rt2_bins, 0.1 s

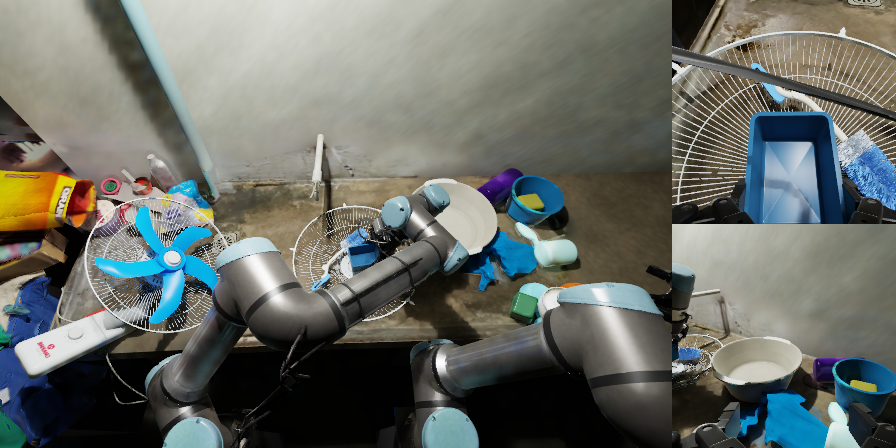R 315 -771 313, 79 48 -38, 52 -85 0, 87. L 501 -154 115, -8 50 -86, 99 15 0, 74. Camera 5 -29 1058, 55 -2 -84, -3 -100 0

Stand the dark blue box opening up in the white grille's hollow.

0 128 128 128 128 128 128 0 128 128 124 128 128 128 156
